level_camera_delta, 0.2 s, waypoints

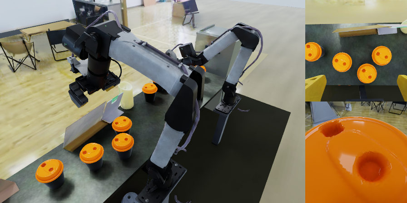R 74 526 1026, -80 45 41, 45 -1 89, 71. L -192 354 497, -33 89 31, 64 -3 77, 94. Camera 663, 0 61 79, 100 0 0

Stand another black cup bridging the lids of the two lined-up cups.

R498506500500500498498 L500500500
